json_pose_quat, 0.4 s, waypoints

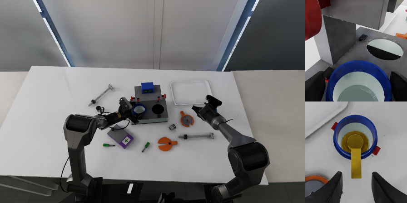R 371 -275 106, 41 -28 -87, -55 -84 1, 36. L 418 97 82, 59 -73 -33, -78 -63 -1, 80. Camera -107 9 960, 55 1 -84, 4 -100 1
{"right": {"position": [0.371, -0.275, 0.106], "rotation": [0.077, 0.926, -0.276, 0.247], "gripper": 0.036}, "left": {"position": [0.418, 0.097, 0.082], "rotation": [0.245, 0.734, -0.356, 0.524], "gripper": 0.080}}

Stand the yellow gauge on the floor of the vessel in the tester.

{"right": {"position": [0.382, -0.282, 0.084], "rotation": [0.076, 0.925, -0.279, 0.247]}, "left": {"position": [0.400, 0.118, 0.109], "rotation": [0.241, 0.738, -0.353, 0.522], "gripper": 0.081}}
